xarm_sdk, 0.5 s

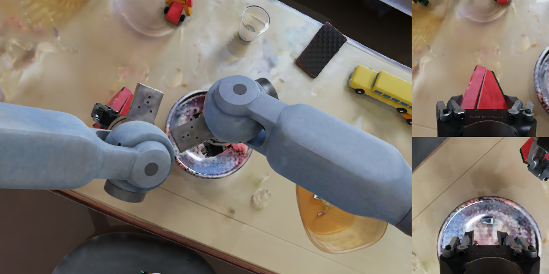R 446 -20 103, 1 1 -100, 78 62 1, 41. L 457 161 127, 37 22 -90, -2 -97 -25, 77. Camera 293 79 862, 21 -14 -97, 22 -96 19
right.set_servo_cartesian([446.3, -19.5, 102.6, 179.4, -0.3, 128.5])
right.set_gripper_position(339)
left.set_servo_cartesian([457.5, 160.6, 126.7, -164.5, -20.8, -7.0])
left.set_gripper_position(630)

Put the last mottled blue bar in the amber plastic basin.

right.set_servo_cartesian([447.8, -9.4, 45.4, 179.7, 0.0, 127.9])
right.set_gripper_position(345)
left.set_servo_cartesian([457.4, 160.4, 126.7, -164.5, -20.8, -7.1])
left.set_gripper_position(616)
